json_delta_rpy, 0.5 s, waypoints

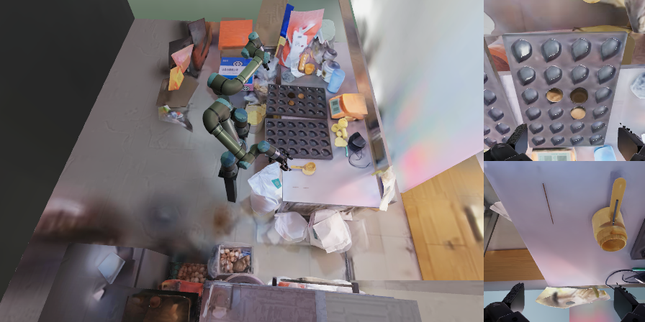R 489 -199 284, 77 3 -64, -3 100 0, 88. L 153 648 412, 50 5 -86, -9 100 0, 88. Camera 302 -1030 1828, -10 45 -89, 97 23 0

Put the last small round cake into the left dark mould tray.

{"right": {"position": {"x": -35.7, "y": -194.7, "z": 3.8}, "rotation": {"roll": 0.2, "pitch": 0.2, "yaw": -22.1}}, "left": {"position": {"x": 0.1, "y": 0.0, "z": 0.0}, "rotation": {"roll": 0.0, "pitch": 0.0, "yaw": -0.1}}}
